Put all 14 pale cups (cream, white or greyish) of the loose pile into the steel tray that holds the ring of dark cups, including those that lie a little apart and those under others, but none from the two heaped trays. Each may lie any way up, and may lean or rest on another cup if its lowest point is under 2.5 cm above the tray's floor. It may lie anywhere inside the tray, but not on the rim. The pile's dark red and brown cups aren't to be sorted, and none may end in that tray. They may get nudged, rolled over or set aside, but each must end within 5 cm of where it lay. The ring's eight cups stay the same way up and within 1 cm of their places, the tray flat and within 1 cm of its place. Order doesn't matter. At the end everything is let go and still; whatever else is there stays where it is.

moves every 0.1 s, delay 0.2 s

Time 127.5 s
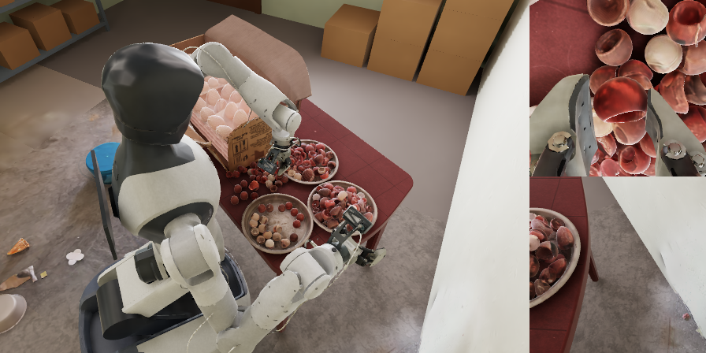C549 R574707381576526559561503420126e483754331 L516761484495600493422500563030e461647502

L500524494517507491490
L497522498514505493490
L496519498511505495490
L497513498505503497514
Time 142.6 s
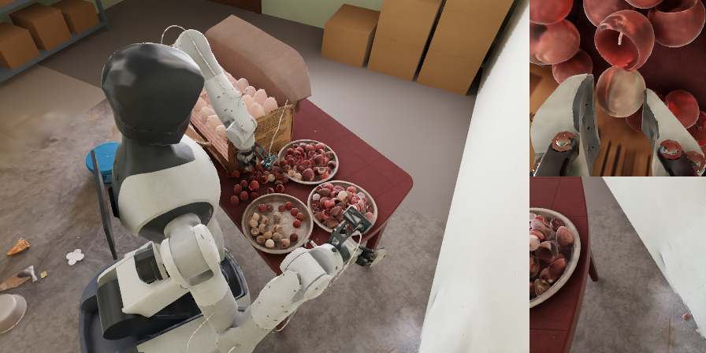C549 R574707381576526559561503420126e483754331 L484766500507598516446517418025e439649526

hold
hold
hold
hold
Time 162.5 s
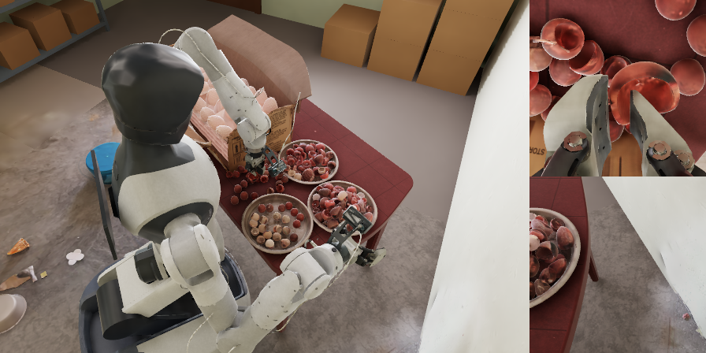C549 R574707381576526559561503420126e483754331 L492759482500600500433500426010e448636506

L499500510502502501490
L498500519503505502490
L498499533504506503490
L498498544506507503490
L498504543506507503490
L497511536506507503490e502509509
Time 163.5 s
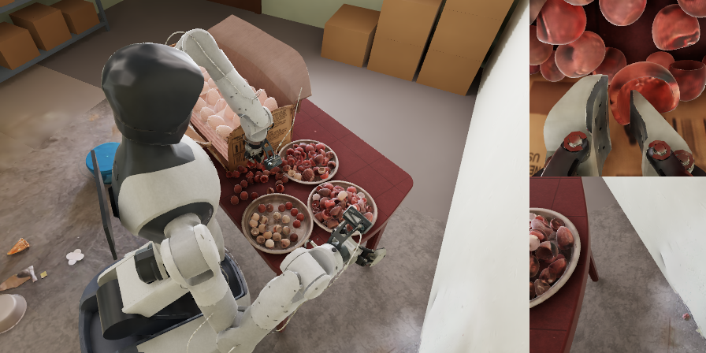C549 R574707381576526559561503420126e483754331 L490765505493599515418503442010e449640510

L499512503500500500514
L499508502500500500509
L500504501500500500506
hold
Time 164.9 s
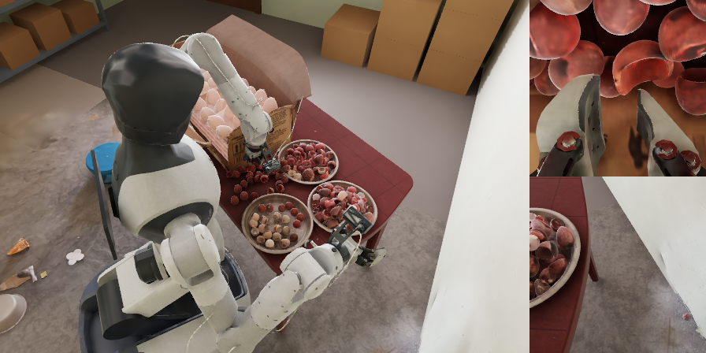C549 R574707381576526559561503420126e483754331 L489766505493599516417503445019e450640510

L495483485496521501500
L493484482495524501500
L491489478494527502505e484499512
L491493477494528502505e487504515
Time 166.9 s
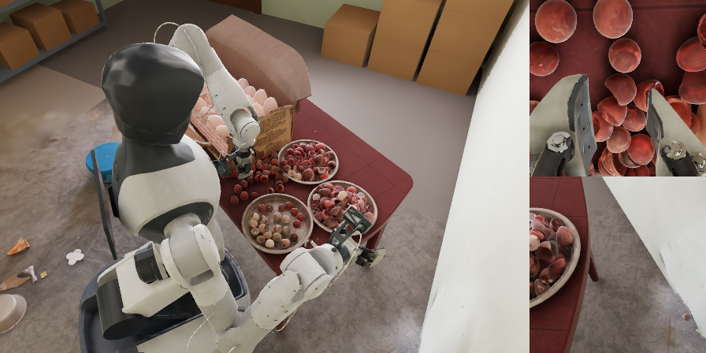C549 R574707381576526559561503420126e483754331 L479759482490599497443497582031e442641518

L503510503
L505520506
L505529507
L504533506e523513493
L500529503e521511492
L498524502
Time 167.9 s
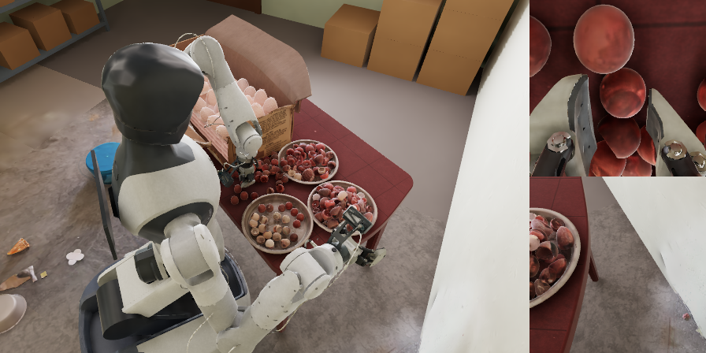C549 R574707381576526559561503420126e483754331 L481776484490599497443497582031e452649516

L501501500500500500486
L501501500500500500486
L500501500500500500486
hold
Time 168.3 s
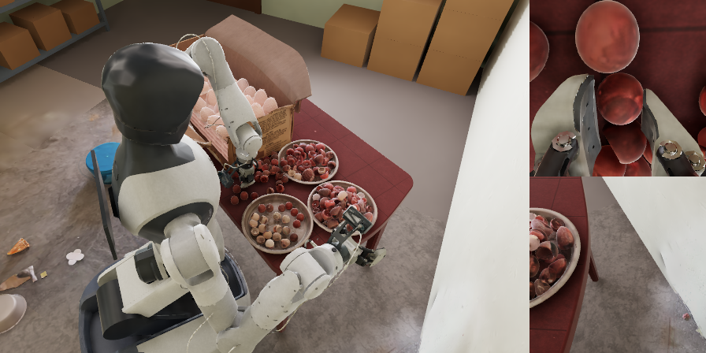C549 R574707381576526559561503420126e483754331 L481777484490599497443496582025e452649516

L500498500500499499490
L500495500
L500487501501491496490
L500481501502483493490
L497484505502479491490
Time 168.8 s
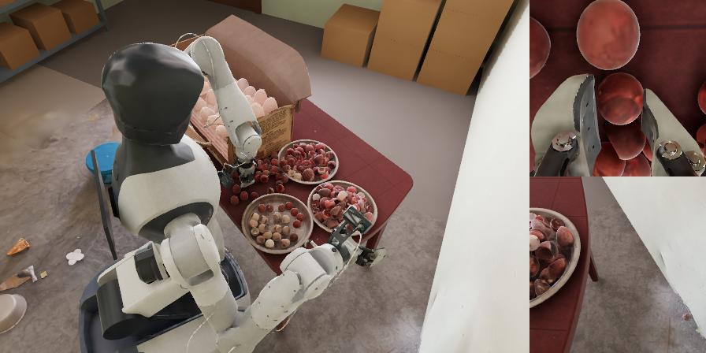C549 R574707381576526559561503420126e483754331 L481775485493600498438497578025e449648518

L495489510502476489490
L493499510502474489490
L494507508502474489490
L494510504502478491490
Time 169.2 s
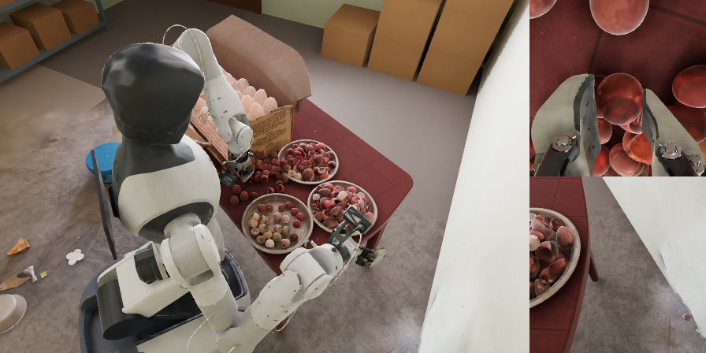C549 R574707381576526559561503420126e483754331 L480770488509600502414507551025e441648523

L494510500502481493490
L496507498501489497514
L497504497499498500508
L501501498
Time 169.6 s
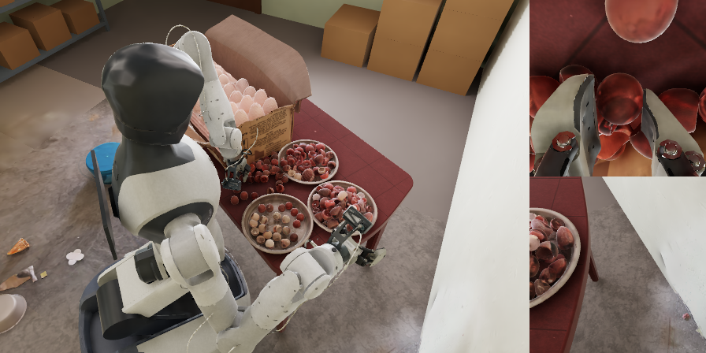C549 R574707381576526559561503420126e483754331 L478774490518598509405515527027e440651526

hold
hold
hold
L500488499
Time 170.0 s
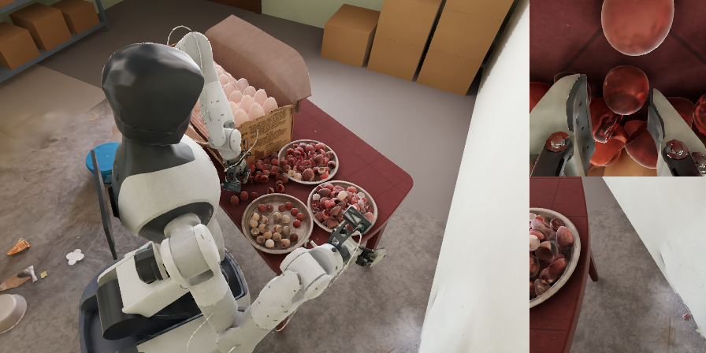C549 R574707381576526559561503420126e483754331 L478774490519598508405516527033e439650526

L500476499
L506455493
L510439487
L520434477499499497500
L525436469498497497500e485473482
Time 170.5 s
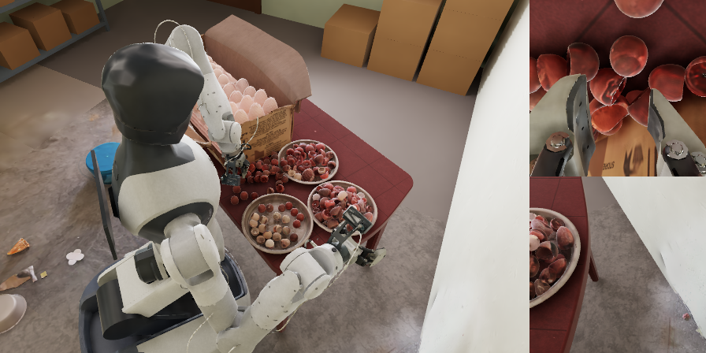C549 R574707381576526559561503420126e483754331 L479759487516598508404514526033e433643524

L528437466495494498513e489477481
L529438464492491498513
L529438465490488497522
L528439466489487498516
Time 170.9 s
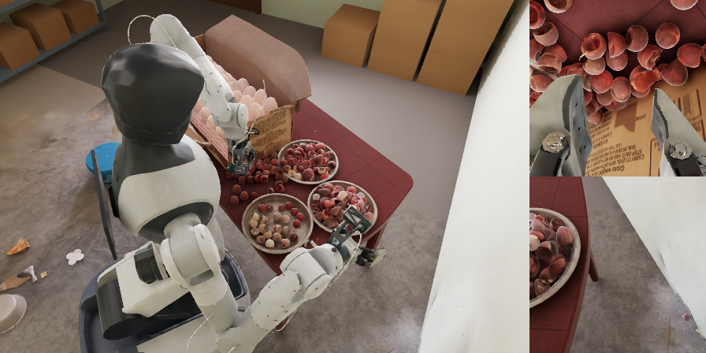C549 R574707381576526559561503420126e483754331 L487734473515599500402515513043e426631516

L528439467488485498524
L528439467487484498517
L527439466487483499525e498490483
L526440466487483499518e502493486
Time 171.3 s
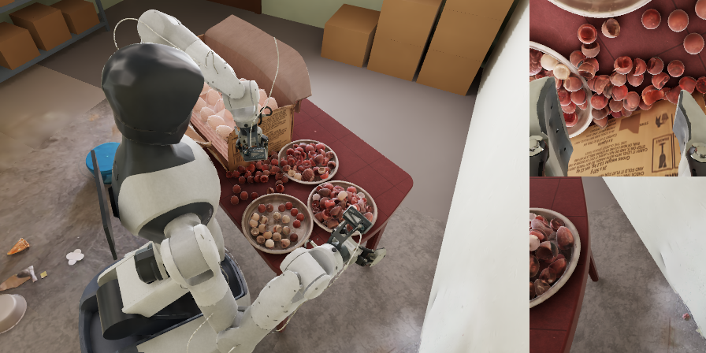C549 R574707381576526559561503420126e483754331 L496710458516597484402514487072e423624506

L526440464486484499525
L525440466486484499517
L525442467488485499521
L523444468489486499514
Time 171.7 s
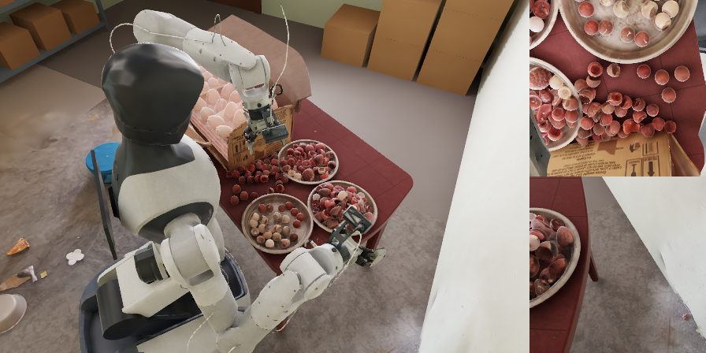C549 R574707381576526559561503420126e483754331 L506686443521593468408507460103e424620499

L517458476491489499517e508498491
L512472484492491499510e505501498
L505488491495495500506
L501496498
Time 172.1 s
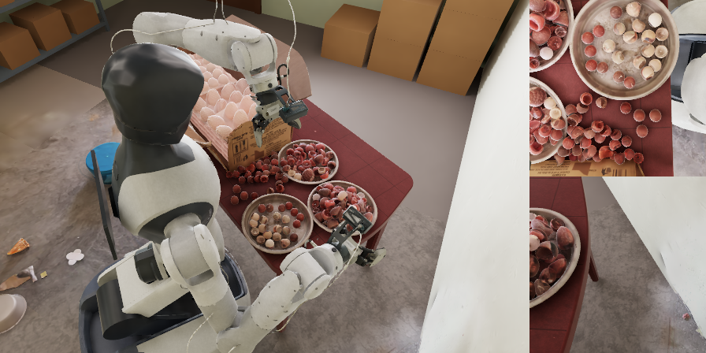C549 R574707381576526559561503420126e483754331 L513668432528587459417500444124e426618493

hold
hold
hold
hold
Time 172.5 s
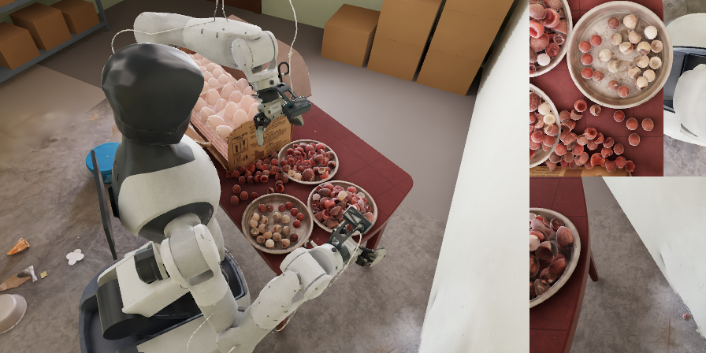C549 R574707381576526559561503420126e483754331 L514668432528587459418500443125e426618493

hold
hold
hold
hold
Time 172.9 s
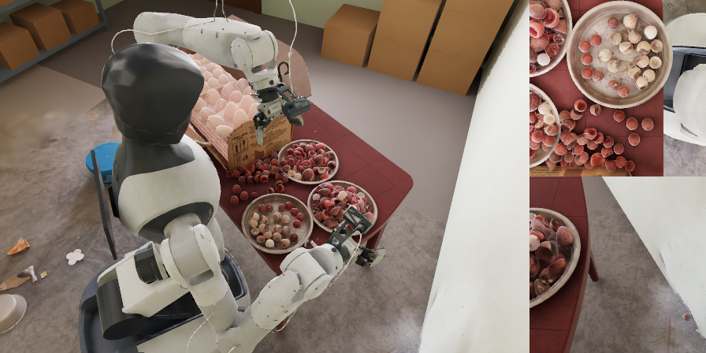C549 R574707381576526559561503420126e483754331 L513667432528587459418500443125e426618493

hold
hold
hold
hold
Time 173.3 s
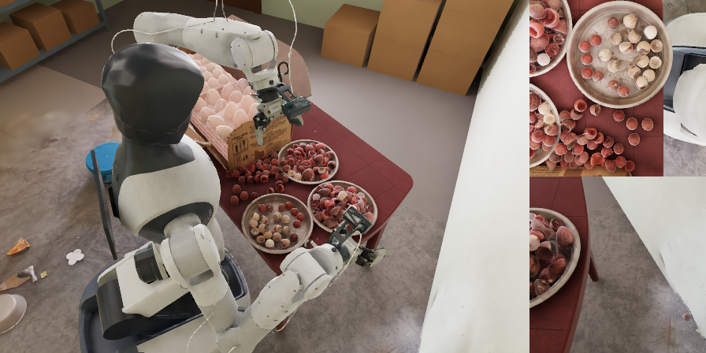C549 R574707381576526559561503420126e483754331 L513667432528587459418500443125e426618493

done
